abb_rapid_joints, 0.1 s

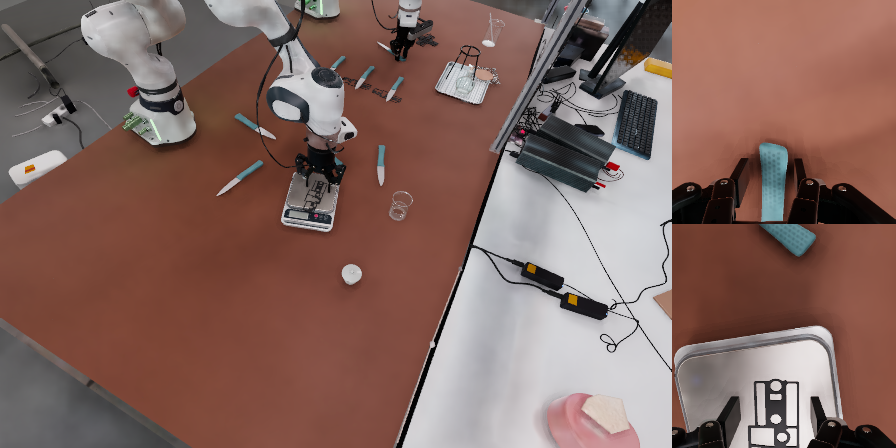R joints -16 24 16 -128 -12 150 -92, 544 -517 47, 0 0 -100, 98 20 -1, 62. L joints -12 22 -8 -136 27 157 -17, 468 372 14, 5 11 -99, -43 -89 -12, 42. Camera 866 -1163 848, -21 55 -81, 88 46 8
T_ROB_R: MoveAbsJ [-15.6,23.8,15.9,-128.0,-11.7,150.0,-92.2], vmax, fine, tool0;
T_ROB_R: g_MoveTo 62.4;
T_ROB_L: MoveAbsJ [-11.7,22.0,-7.5,-136.3,26.7,156.5,-17.2], vmax, fine, tool0;
T_ROB_L: g_MoveTo 42.1;

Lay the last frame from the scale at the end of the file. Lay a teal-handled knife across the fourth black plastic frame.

T_ROB_R: MoveAbsJ [-15.7,23.3,16.0,-128.5,-11.6,150.0,-92.2], vmax, fine, tool0;
T_ROB_R: g_MoveTo 21.2;
T_ROB_L: MoveAbsJ [-11.7,21.7,-7.6,-136.4,26.7,156.4,-17.2], vmax, fine, tool0;
T_ROB_L: g_MoveTo 2.1;
